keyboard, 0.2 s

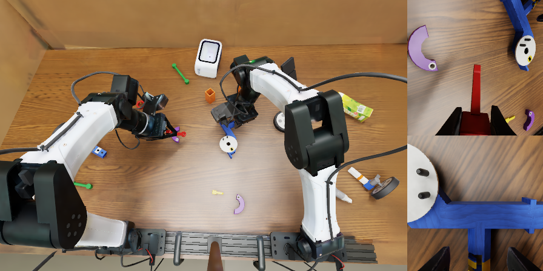R 72 711 348, -22 97 -12, -48 0 88, 47. L -134 628 270, 54 83 9, 83 -52 -17, 21. Camera 748, -4 92 38, 100 5 0

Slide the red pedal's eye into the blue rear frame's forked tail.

R> a1 f5 s1 x1 L> x20
